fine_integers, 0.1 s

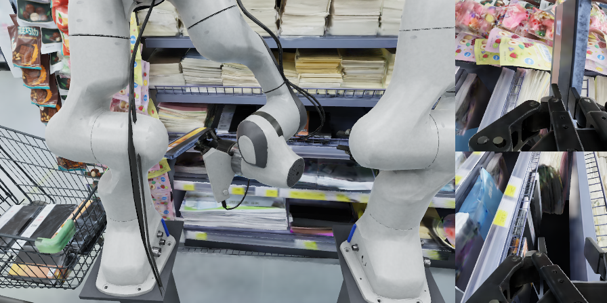R 322 -258 124, 56 81 -16, 11 12 99, 46. L 230 173 166, 61 76 -22, 13 18 97, 13. Camera -525 -3 700, 80 9 -59, 8 -100 -5
32218,-25846,12419,6635,20450,17495,4600,22986,17254,16619,7147,20517,16294,1305

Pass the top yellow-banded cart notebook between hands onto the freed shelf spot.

30174,-24813,12761,4868,20770,18923,4614,24243,13390,17828,8834,18495,15529,17
